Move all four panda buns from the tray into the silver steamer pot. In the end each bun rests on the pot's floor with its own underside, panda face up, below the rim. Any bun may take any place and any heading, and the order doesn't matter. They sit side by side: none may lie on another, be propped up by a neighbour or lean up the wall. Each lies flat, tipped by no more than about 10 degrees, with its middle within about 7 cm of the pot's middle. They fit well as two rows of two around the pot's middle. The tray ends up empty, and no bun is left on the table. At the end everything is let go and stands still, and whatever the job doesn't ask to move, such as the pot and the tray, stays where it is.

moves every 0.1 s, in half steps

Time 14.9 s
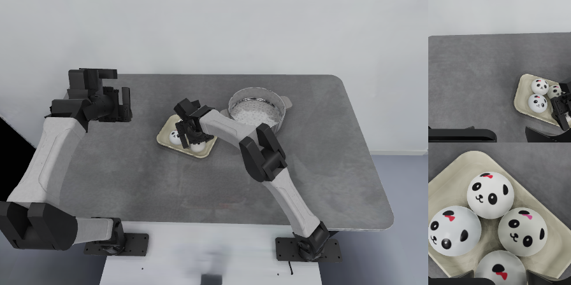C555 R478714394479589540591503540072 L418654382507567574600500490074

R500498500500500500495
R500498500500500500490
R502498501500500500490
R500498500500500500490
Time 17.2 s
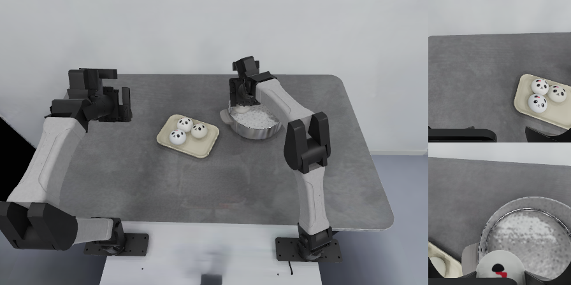C555 R526686422486578560599507513058 L418654382507567574600500490074

R609568524488510493500
R583606512479506492500
R547624500475502494500
R526624489474500495500
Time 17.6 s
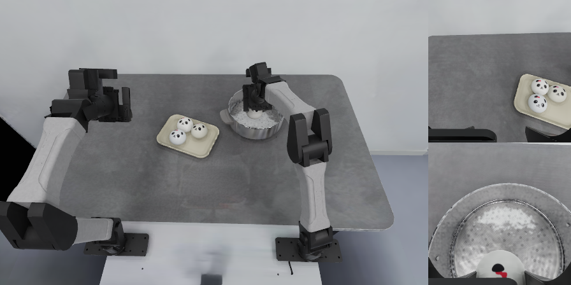C555 R538702424492585552600504508058 L418654382507567574600500490074

R516588489481498496500
R514556495488500499500
R513530500
R513522500496500499500
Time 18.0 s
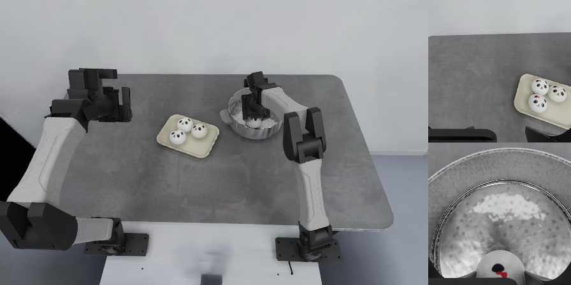C555 R538712423493589546600503509058 L418654382507567574600500490074

R512514501
R513512502
R513504502
R512498504
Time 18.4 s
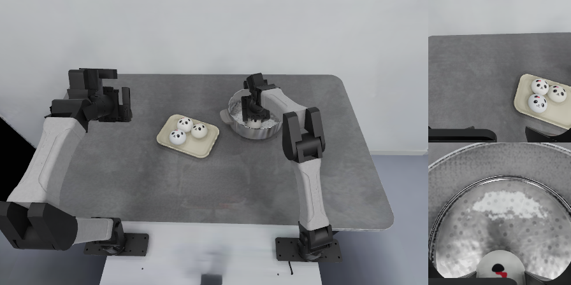C555 R538714422493589544600503509058 L418654382507567574600500490074

R512498504
R512498504
R512498504
R510498503
R508498503
